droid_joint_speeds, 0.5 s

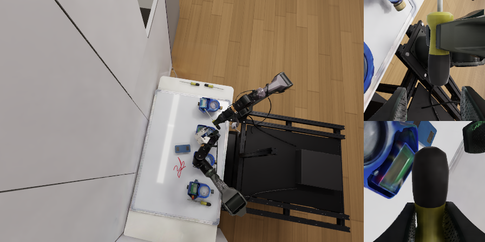R joints 38 34 -25 6 29 -106, 175 -164 229, 61 54 -59, 36 48 80, 18. L joints -42 101 -76 -64 64 25, 181 -94 245, -37 -78 -51, -43 -34 84, 38. Camera 342 119 1288, 4 -24 -97, -99 -16 0

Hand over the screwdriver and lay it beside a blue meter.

[0.02, 0.00, 0.01, -0.02, -0.01, 0.03, 1.00, 0.00, 0.00, -0.01, 0.00, 0.00, 0.00, 0.62]
